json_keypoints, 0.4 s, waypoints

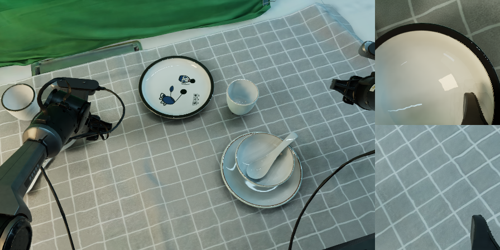R 333 -428 134, 57 -22 -79, -49 -86 -11, 27. L 445 159 47, 36 9 -93, -27 -94 -20, 37. Camera 11 26 766, 47 -13 -88, -26 -97 0
{"right": {"points": [265.1, -400.9, 229.0, 344.9, -407.5, 136.6, 321.9, -447.6, 131.4]}, "left": {"points": [401.6, 147.5, 158.7, 437.3, 132.1, 41.7, 452.5, 185.4, 53.0]}}

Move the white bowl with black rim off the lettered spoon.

{"right": {"points": [265.1, -401.0, 228.8, 345.1, -407.6, 136.6, 322.1, -447.6, 131.2]}, "left": {"points": [405.7, 149.6, 155.4, 443.8, 137.4, 39.4, 456.8, 185.6, 49.8]}}
